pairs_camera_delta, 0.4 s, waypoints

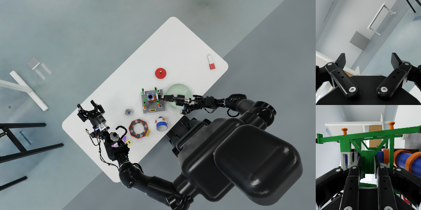R 9 -52 1051, -99 -15 -3, -5 11 99, 23. L -418 -15 919, -60 -80 8, 45 -25 85, 88. Camera 1173, -1 -10 -99

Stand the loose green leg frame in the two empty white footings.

R: position x=-1 y=+0 z=-10 rotation rx=+0.0 ry=-0.2 rz=+0.0 grip=-23
